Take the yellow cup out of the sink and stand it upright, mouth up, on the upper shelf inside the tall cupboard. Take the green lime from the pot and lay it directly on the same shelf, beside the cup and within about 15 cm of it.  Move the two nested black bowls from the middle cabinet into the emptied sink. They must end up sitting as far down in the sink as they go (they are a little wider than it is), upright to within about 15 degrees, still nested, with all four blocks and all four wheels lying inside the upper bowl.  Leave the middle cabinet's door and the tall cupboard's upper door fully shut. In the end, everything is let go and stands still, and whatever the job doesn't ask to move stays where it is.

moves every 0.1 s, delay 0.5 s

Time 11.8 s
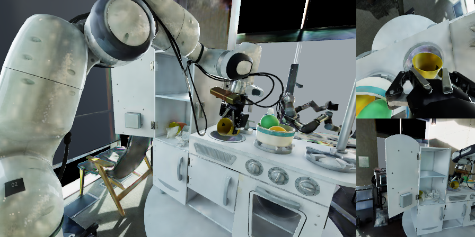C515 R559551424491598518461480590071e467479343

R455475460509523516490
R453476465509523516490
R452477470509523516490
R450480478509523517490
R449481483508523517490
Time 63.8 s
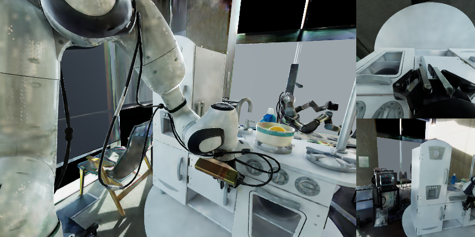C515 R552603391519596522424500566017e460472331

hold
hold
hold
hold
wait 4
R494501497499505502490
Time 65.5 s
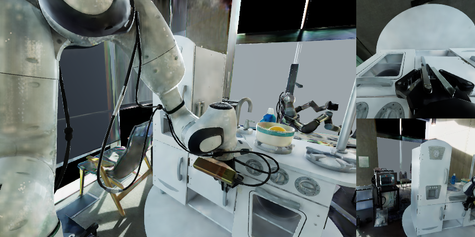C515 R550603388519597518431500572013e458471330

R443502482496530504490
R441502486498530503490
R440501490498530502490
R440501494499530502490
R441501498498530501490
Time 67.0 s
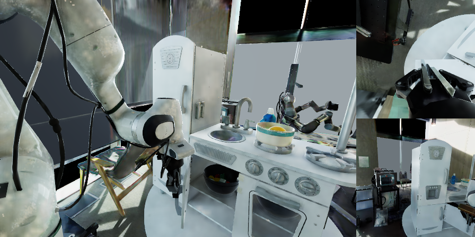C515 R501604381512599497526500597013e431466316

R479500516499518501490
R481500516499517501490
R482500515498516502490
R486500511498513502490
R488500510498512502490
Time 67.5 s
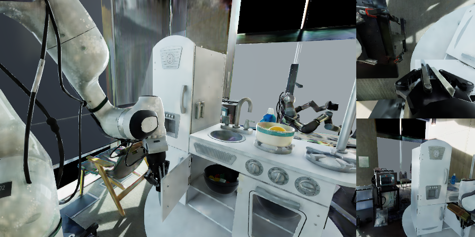C515 R487604389512599495552498585013e426466316

R490500509498511502490
R490500509498511502490
R490500509498511502490
R490500509498511502490
R491500508498510502490
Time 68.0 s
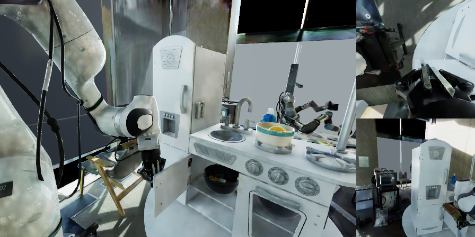C515 R482604393511599494563497578013e426466318

R493500506498509502490
R494499504498507502490
R496499502497506502490
R496500502497505502490
R496499502497505502490
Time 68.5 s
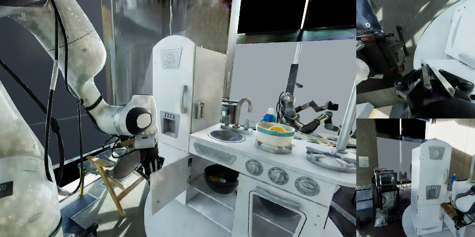C515 R480604396511599494568497573013e426466319

R496499501498505501490
R497500501498504501490
R498500499498503501490
R499500498
R500500497
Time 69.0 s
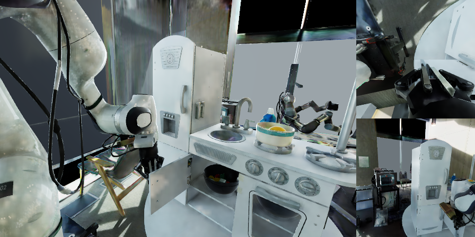C515 R479604397510599493570498571013e427466320

R500500497
R500500497
R500500497
R500500497
R500500497500500499540
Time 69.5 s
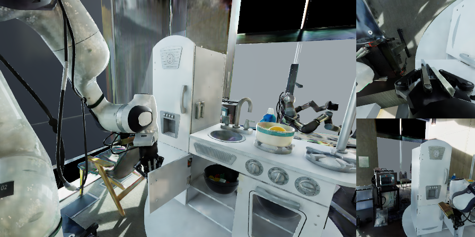C515 R478604398508599491573500568013e428466321

R500500497500500499540
R500500497500499499540
R502499500501499499532
R503499500501499499522
R503499500501499499513
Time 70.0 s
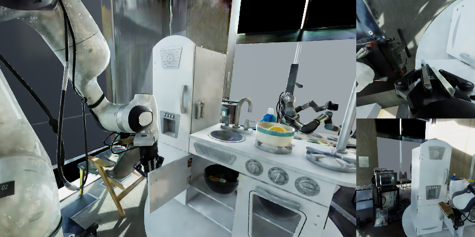C515 R478604398508599491573500568013e429466321

R503499500
R502499500
hold
hold
hold
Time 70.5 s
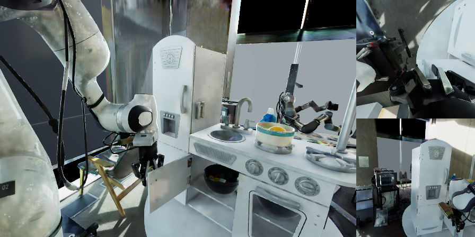C515 R478604397507599490573501568055e429466321

hold
hold
hold
R494489505
R487477509
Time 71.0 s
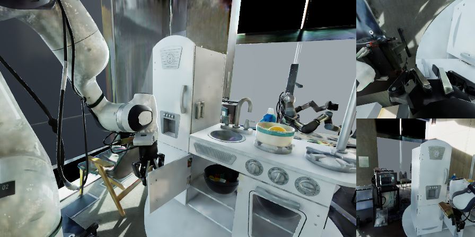C515 R478603397508599490573501568055e428466320

R484456511501498503500
R481439510501498507500
R493428505502496513500
R505425498504494517500
R520445494507495517500
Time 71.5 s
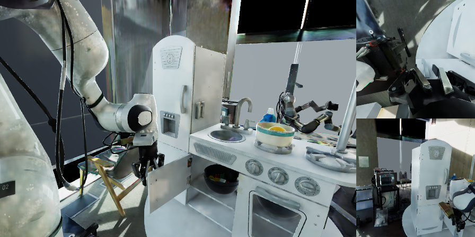C515 R478602397509599491572499569055e426466318

R530465493510497516500
R529484494509498514500
R532497495509499512500
R535503497510500510500
R541506500511501509500
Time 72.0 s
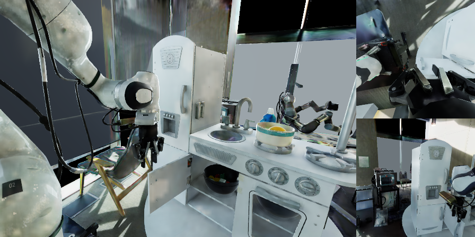C515 R479580398499600497568503573055e420467309

R535506503509502507500
R538508504509502507500
R542508505510502507500
R548509504512502507500
R541508504509502506500
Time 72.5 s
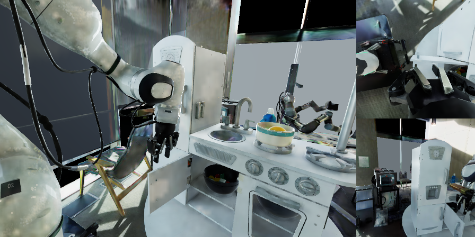C515 R492576393488599511567499575055e423467305

R543509504510502506500
R545509505511502505500
R551510504512502506500
R543509503509502505500
R545512503510502504500
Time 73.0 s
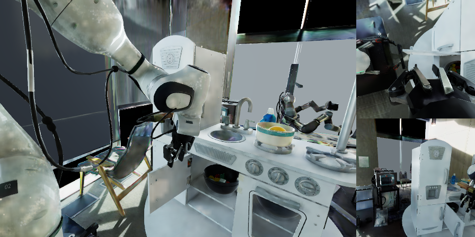C515 R505578391483595525568493573055e430466308

R545514505513502504500
R542514505513502503500
R542520504515503500500
R540525505517504498500
R535531508520505494500
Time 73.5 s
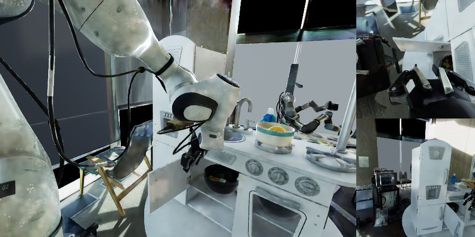C515 R519580389480590538570486570055e439466313

R530535508521506491500
R525539507521507489500
R520539505519507488500
R515531503513505491500
R515527502511505492500
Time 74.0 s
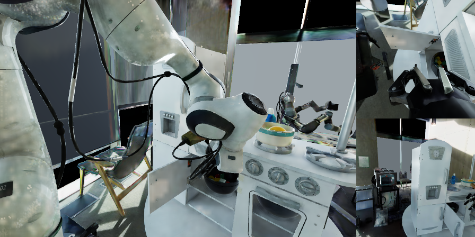C515 R531586389484580558571469563055e448467318

R515521504511504493500
R513518505512504494500
R511517505511503496500
R509513504509503497500
R509511505508502498500
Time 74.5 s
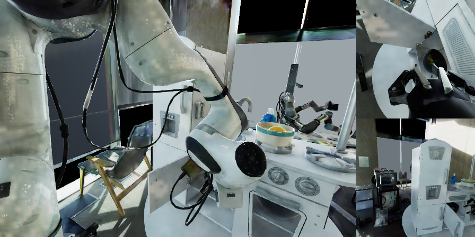C515 R536597391498566575569446548055e457470324

R509510506509502498500
R509510506509502498500
R509511505509503498500
R509510504508502498500
R508508504506502499500
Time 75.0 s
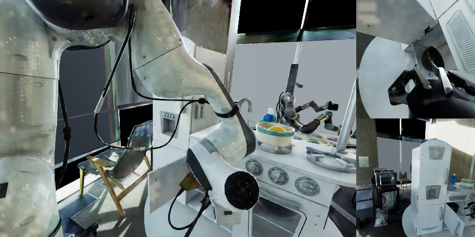C515 R539602391506558581566436540055e462472328

R507505504505501500500
R507502504504501501500
R507501505504501501500
R507501505504501501500
R507502504503501501500
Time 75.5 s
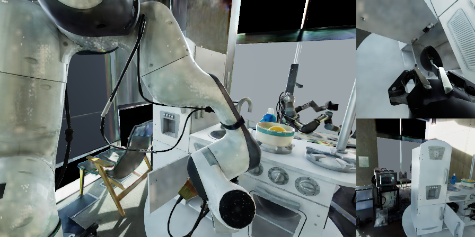C515 R540605391510552585564431535055e465474329

R506503503
R504503502
R502502502
R500500502
R499499502
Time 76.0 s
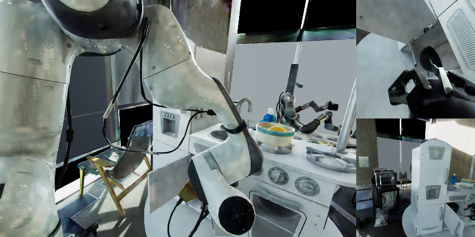C515 R540605392510549586564431532055e467475330

R499498501
hold
hold
hold
hold
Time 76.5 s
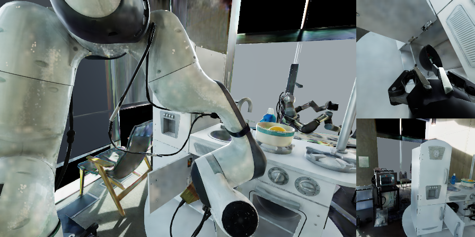C515 R542606392510549587565431532055e469476331

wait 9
R498500499
R498501499
R498501499
R496502509502500496500
R494503519504500492500
R492504532507500486500
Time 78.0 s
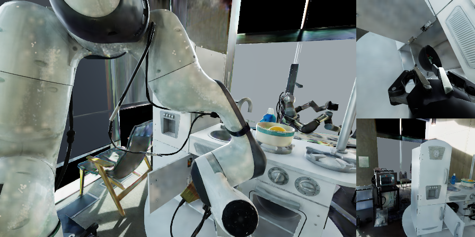C515 R542605393510549587564430532055e468476331

R489506541508500482500
R490507535507499484500
R492511537506498486500
R496513537506498487500
R500512529505499490500
R503515528503499494500
R506515527501499497500
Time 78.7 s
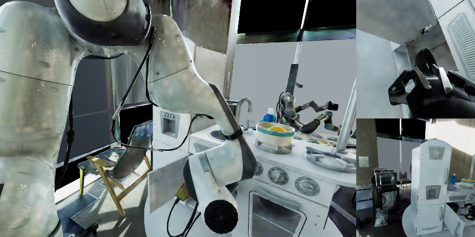C515 R539605403518540590554420525055e468476333

R508513526
R510515523497500505500
R511517519494501511500
R512519515490502517500
R512518514489501520500
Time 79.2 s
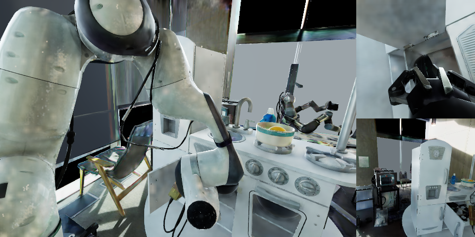C515 R536607412521535591546414522055e470478337

R509515512491500515500
R510515510490501516500
R508518509489501517500
R507517508490501515500
R508516509491501514500
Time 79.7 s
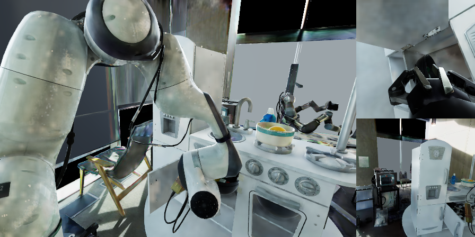C515 R538609417518542589558422525055e470480340

R507517509491501514500
R506517508493500511500
R506516507495500507500
R504515506496499504500
R503515505497499502500
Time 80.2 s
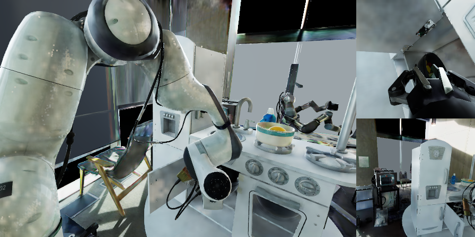C515 R540610418511553584572437530055e470480341

R503513505497499501500
R503512505497499501500
R503511505
R503508503
R503505501
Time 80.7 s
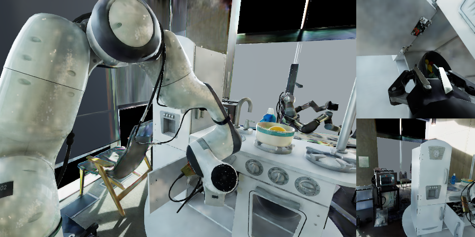C515 R541612419508557582577444531055e471481343

R502501499
R501499498
R500497498
R499497499
R498497499
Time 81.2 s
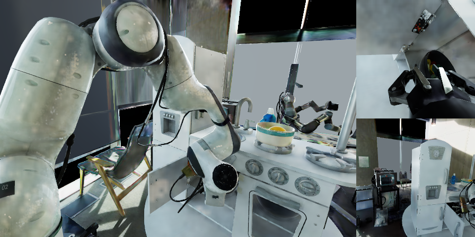C515 R541615421506559580577446534055e472482345

R498497500
R498497500
R498497500
R498497499
R498497499
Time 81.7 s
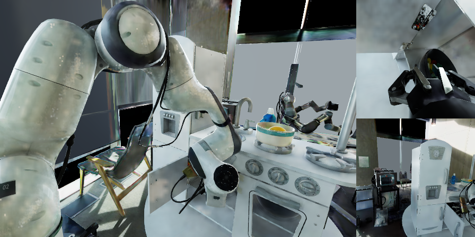C515 R542615420507560580577446534055e472483345

R499497499
R498497499
R498498499
R498499499
R498499499
R498500499
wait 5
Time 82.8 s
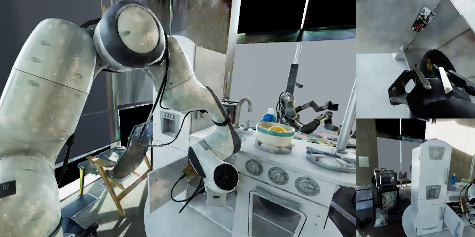C515 R542615420507559580577446534055e472482345

R500499500501499500460
R500500500501499500460
R500500500501500500460
R500500500500500500460
R500501500500500500468
R501500500500500500477
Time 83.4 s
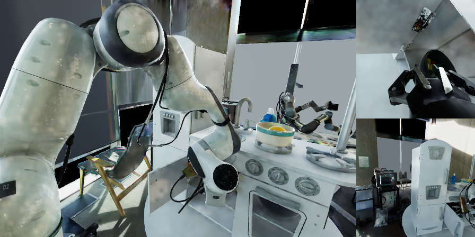C515 R542615420507560580577446534052e472482345

R501500500500500500486
R502499501501500500489
R502499501501500500489
R502499501501500500489
R502499501
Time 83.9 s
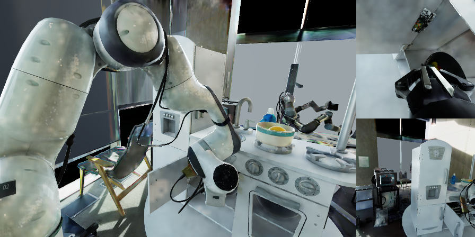C515 R541615420506559580577446534011e472482345

R502499501
R503499501
R502499501
R502500501
R502500501
R501500502
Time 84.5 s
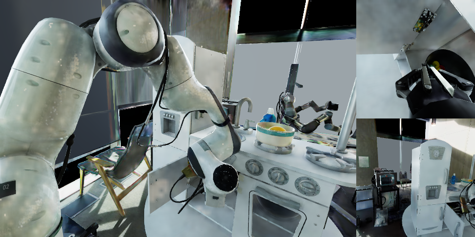C515 R541615420506559580577446534010e472482345

R501500502
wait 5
R496498496
R492494491
R481492481497499502490
R469490471494498504490
R466487467494499505490
R462485463492499506490
R460485460491500506490
R458487457490499507490
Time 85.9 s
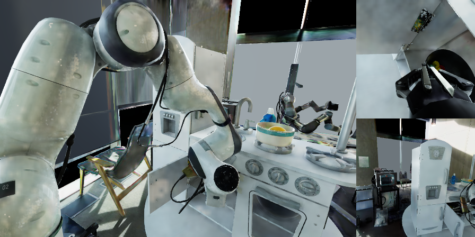C515 R541615420506559580577446534010e471481344

R465488464492500506490
R467488462492500505490
R468488460492501504490
R466489455492501505490
R472489462494501503490
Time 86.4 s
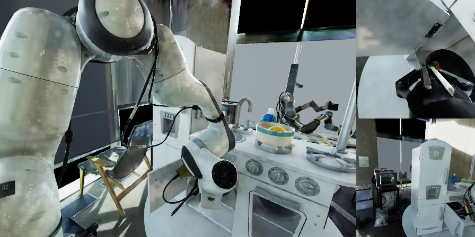C515 R529613410497566575580456542010e466477338

R472487460494501503490
R472487458494501503490
R470487455494501503490
R475487462495501502490
R473479461495501502490
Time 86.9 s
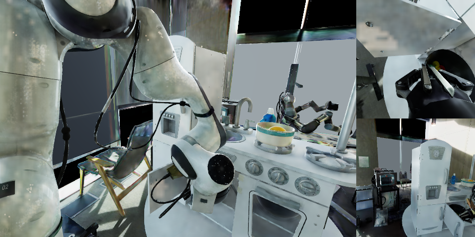C515 R518612398489571569581466547010e459472331

R470471458495501503490
R473454463496501502490
R476438470498502502490
R482421483
R486412491502503499490
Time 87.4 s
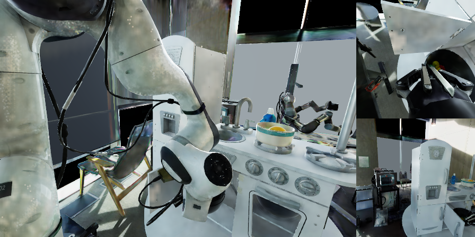C515 R510610385484575564582474551010e450468321

R489409496503503498490
R489410497502502498490
R490412498
R494413498
R500419503
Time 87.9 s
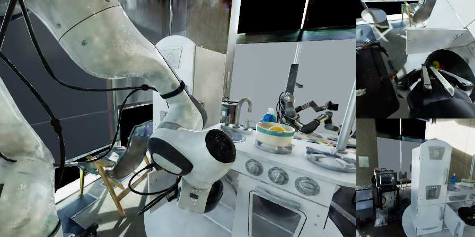C515 R505592375480578559582481553010e431467307

R504424507
R513437516
R520448524
R527466532
R531479539
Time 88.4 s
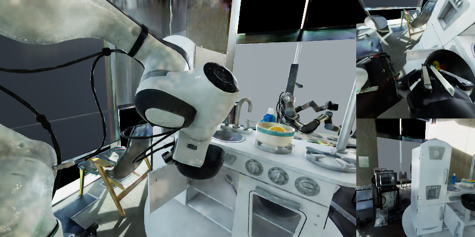C515 R503560374482577561583478552010e410471296

R532488542
R535494547500500503490
R538496549
R541496551
R535496543
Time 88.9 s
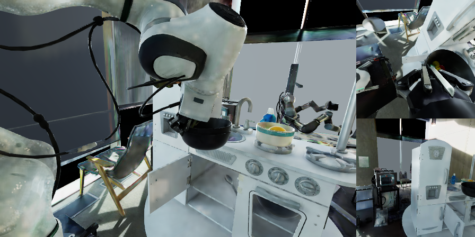C515 R509541380485578561583477551010e409471297

R535496544
R536496545
R538495548
R533495543
R534496544
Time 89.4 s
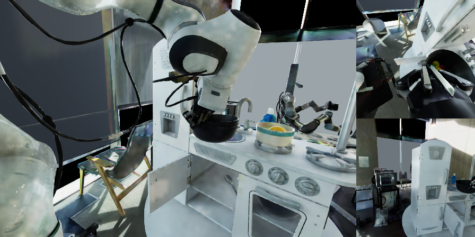C515 R519541393482579559582480553010e423467304

R535496546
R538496549502502500490
R532496542502502500490
R527505541502502500490
R521511538503502500490
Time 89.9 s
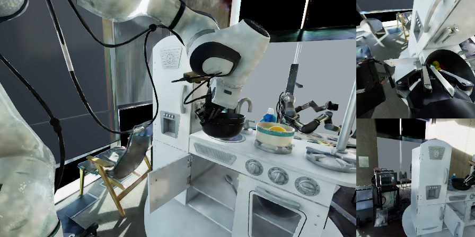C515 R529541404481579559582480553010e436466313

R516512534503502500490
R511514529503502499490
R508513523503502499490
R505511519503502498490
R504508516503501498490
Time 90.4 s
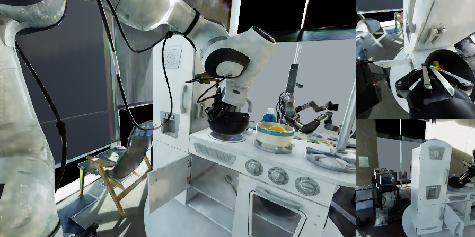C515 R538542415481579558582481553010e446467320

R503507514503501498490
R502505512503501498490
R502506511504501498490
R502507510504501498490
R502509509504501498490
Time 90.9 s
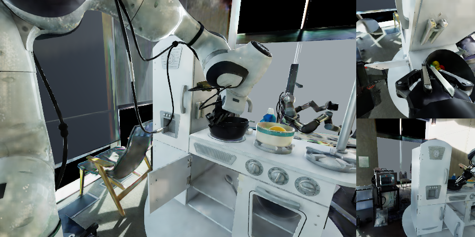C515 R539549420481579558583482552010e450468324

R501508508503501498490
R501507507503501498490
R500506506502500498490
R500505506502500498490
R500505506502501498490
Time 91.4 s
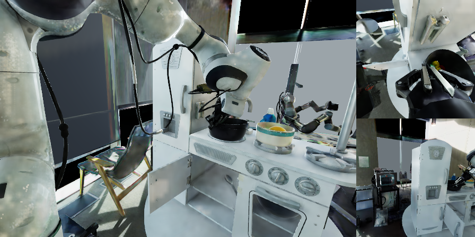C515 R540551421481579559583482552010e451468325

R500505506502501498490
R500504505
R500503503
hold
hold
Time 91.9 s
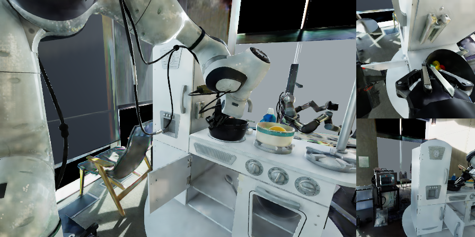C515 R540551421481578559583481552010e451468325

hold
hold
hold
R499501500500500500525
R499501500500500500525
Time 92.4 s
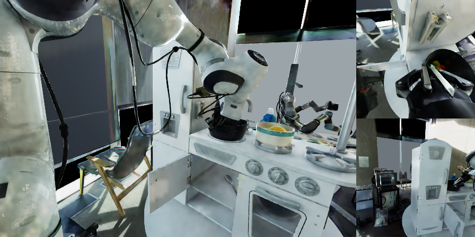C515 R540552423483578561583479551010e451468326

R499500500500500500525
R499500499500500500516
R501498499500500500507
R501497499
R501497499
R501497499
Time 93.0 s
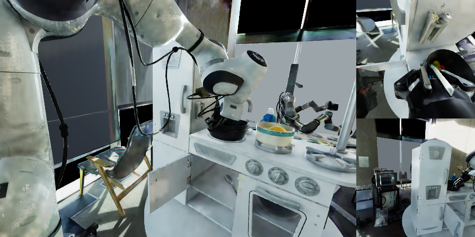C515 R540553423483578561583479551029e451468326

R501497499
R501497499
R500497500
R500498500
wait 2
R501486497
R502472493
R497459485498498500500
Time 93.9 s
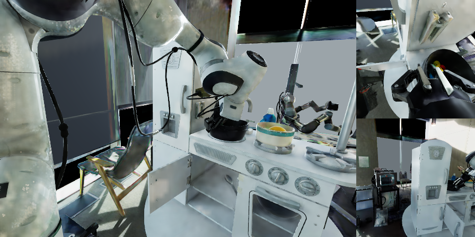C515 R540553423483578561583478551036e451468325

R491452476496497500500
R480470469492496499500
R471490466490495498500
R464509464488494497500
R469515472490496499500
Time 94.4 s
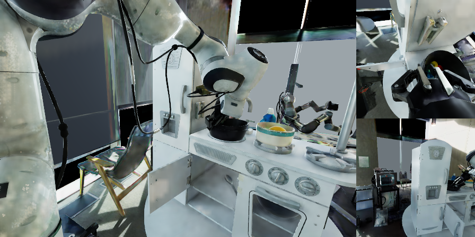C515 R541547422484577562582476551036e449468324

R465520474490496498500
R462522473489495497500
R458524471488494495500
R466519476490495496500
R464520481490495495500
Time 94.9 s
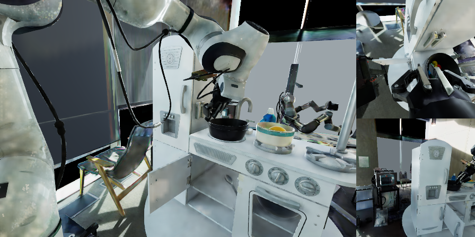C515 R534540413484583554577477559036e442466318

R463523484489495493500
R460527486487494492500
R458530494487494491500
R457530500487494491500
R458531504487493491500
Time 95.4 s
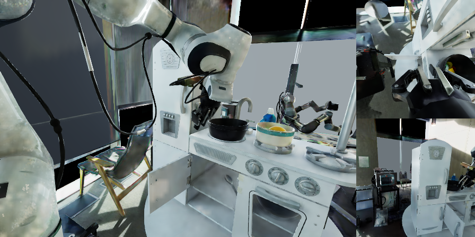C515 R522546405482588543571481568036e434466313

R470523502490496493500
R472523504490496492500
R472524505489495492500
R468528508488494491500
R473524508490495492500
